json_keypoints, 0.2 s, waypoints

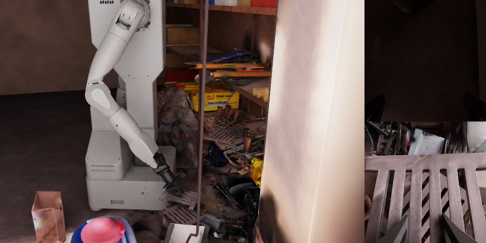R 253 -439 291, 59 -16 -79, -26 -97 0, 37. L -138 359 161, 49 0 -87, 0 -100 0, 89. Base. Head -18 71. Camera 327 -1914 1222, -4 94 -34, 100 5 0
{"right": {"points": [182.5, -420.4, 385.7, 260.5, -411.9, 290.6, 245.9, -466.8, 290.8]}, "left": {"points": [-196.0, 358.3, 265.6, -137.5, 304.1, 160.6, -137.6, 413.4, 160.9]}, "base": [0.0, 0.0, 0.000], "head": [-0.311, 1.242]}

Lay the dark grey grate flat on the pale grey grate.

{"right": {"points": [179.5, -428.2, 370.3, 252.5, -438.1, 275.1, 247.4, -457.5, 275.3]}, "left": {"points": [-195.8, 360.6, 266.3, -137.3, 306.3, 161.3, -137.5, 415.6, 161.7]}, "head": [-0.311, 1.240]}
